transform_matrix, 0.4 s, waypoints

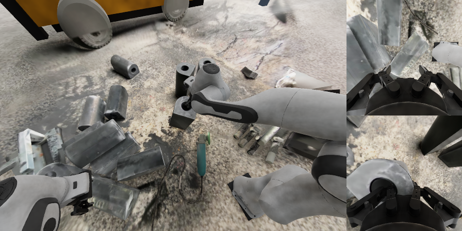R 585 -258 277, 20 5 -98, 34 -94 2, 43. L 323 381 294, -4 2 -100, -100 1 4, 85. Camera 211 25 911, 46 -19 -87, -40 -92 -1
right matrix: 0.919 0.340 0.200 0.585 0.337 -0.940 0.048 -0.258 0.205 0.024 -0.979 0.277; gripper: 0.043
left matrix: -0.013 -0.999 -0.037 0.323 -1.000 0.012 0.017 0.381 -0.016 0.038 -0.999 0.294; gripper: 0.085

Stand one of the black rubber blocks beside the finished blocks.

right matrix: 0.979 -0.076 0.187 0.554 -0.086 -0.995 0.048 -0.296 0.182 -0.063 -0.981 0.266; gripper: 0.003
